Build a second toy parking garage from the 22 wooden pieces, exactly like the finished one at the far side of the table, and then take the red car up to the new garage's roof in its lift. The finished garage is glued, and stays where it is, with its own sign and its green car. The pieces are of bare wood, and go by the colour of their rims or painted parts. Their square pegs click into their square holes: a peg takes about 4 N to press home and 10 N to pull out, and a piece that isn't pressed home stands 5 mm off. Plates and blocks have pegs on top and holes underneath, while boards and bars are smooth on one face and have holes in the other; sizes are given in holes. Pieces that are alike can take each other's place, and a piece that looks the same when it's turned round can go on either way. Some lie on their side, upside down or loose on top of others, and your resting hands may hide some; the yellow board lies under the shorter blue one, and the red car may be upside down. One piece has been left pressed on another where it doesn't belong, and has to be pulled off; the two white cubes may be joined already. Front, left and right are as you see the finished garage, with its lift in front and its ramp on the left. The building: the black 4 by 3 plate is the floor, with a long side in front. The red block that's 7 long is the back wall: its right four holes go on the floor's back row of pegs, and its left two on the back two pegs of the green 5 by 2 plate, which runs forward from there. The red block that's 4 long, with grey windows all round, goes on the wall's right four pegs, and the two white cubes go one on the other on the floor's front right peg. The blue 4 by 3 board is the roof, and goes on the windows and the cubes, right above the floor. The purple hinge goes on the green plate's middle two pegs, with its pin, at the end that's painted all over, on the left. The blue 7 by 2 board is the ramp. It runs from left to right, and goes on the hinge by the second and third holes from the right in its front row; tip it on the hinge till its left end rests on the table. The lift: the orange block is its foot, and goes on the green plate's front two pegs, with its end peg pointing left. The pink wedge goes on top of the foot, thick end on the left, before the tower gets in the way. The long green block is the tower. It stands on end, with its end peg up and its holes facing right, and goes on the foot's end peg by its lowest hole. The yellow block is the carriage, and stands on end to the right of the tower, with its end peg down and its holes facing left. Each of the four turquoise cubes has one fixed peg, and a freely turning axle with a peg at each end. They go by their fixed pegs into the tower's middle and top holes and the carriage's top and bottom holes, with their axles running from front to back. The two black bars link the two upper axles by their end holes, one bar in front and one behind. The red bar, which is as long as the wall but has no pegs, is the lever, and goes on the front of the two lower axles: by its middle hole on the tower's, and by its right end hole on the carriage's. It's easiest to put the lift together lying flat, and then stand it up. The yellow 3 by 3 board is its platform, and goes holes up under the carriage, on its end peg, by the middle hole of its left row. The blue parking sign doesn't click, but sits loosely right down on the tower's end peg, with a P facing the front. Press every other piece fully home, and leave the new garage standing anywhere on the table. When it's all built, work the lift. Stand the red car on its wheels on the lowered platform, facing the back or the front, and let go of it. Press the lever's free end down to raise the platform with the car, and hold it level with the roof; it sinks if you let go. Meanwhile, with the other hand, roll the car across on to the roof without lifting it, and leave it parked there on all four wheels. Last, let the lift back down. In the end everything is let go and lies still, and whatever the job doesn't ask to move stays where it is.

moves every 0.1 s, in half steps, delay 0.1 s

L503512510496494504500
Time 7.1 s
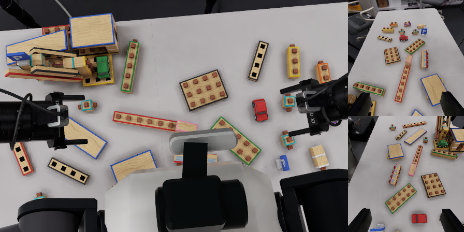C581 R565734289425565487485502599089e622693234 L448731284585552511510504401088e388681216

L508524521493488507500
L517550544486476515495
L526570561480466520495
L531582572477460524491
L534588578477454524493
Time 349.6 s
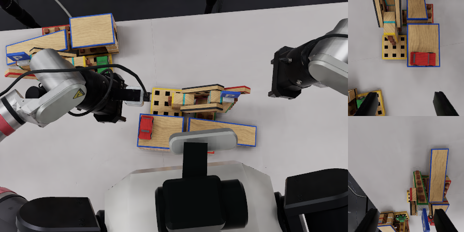C581 R560745313474597504489501401070e622665270 L467753298541591498494500400070e397686254

hold
hold
hold
hold
hold
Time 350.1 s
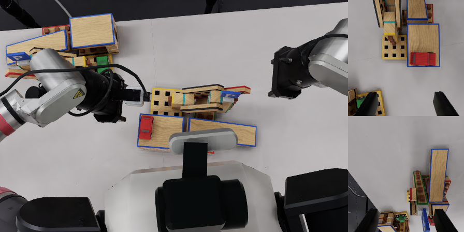C581 R560745313474597504489501401070e622665270 L467753298541591497494500400070e397686254

done
